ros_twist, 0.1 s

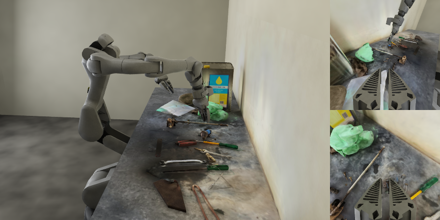R 614 36 95, 26 22 -94, 65 -76 0, 25. L 359 368 172, 56 -59 -58, -73 -69 0, 26. Camera 546 -1764 811, -10 93 -34, 99 11 0

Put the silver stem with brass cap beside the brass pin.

right_twist: {linear: {x: 0.122, y: -0.220, z: -0.051}, angular: {x: 0.01, y: 0.01, z: -0.44}}
right_gripper: {position: 0.027}
left_twist: {linear: {x: 0.000, y: 0.000, z: 0.000}, angular: {x: 0.00, y: 0.00, z: 0.00}}
left_gripper: {position: 0.026}
